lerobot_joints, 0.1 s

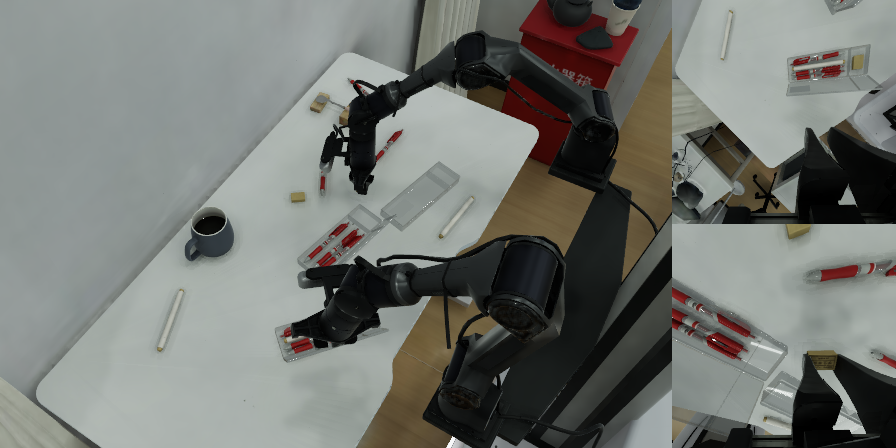R joints 24 148 -100 0 48 3, 409 -112 46, -5 0 -100, 37 -93 -2, 32. L joints 9 76 -30 2 31 52, 234 338 218, 25 3 -97, -70 -68 -21, 23. Camera -26 742 1232, 30 -50 -82, -86 -51 0
{"right_j1.pos": 24.0, "right_j2.pos": 148.2, "right_j3.pos": -100.1, "right_j4.pos": 0.4, "right_j5.pos": 48.4, "right_j6.pos": 2.7, "right_grip.pos": 32, "left_j1.pos": 8.9, "left_j2.pos": 75.6, "left_j3.pos": -30.2, "left_j4.pos": 1.7, "left_j5.pos": 31.4, "left_j6.pos": 52.2, "left_grip.pos": 23}

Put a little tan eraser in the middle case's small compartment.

{"right_j1.pos": 25.8, "right_j2.pos": 146.9, "right_j3.pos": -100.5, "right_j4.pos": 2.3, "right_j5.pos": 50.6, "right_j6.pos": -8.8, "right_grip.pos": 22, "left_j1.pos": 8.9, "left_j2.pos": 75.6, "left_j3.pos": -30.2, "left_j4.pos": 1.7, "left_j5.pos": 31.4, "left_j6.pos": 52.2, "left_grip.pos": 24}
